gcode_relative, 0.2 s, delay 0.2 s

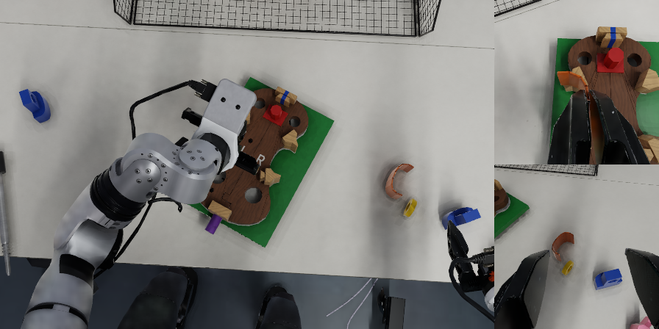R 278 -298 170, 81 29 -50, 34 -94 0, 59. L 365 27 113, 66 -18 -73, -27 -96 0, 3. Camera 144 -33 823, 22 5 -97, 21 -98 0

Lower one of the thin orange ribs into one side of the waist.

T1 G91 G1 X0.0 Y0.0 Z0.0 A0.0 B0.0 C0.0 S59.6
T2 G91 G1 X0.3 Y-0.2 Z-2.0 A0.0 B0.0 C0.0 S0.9
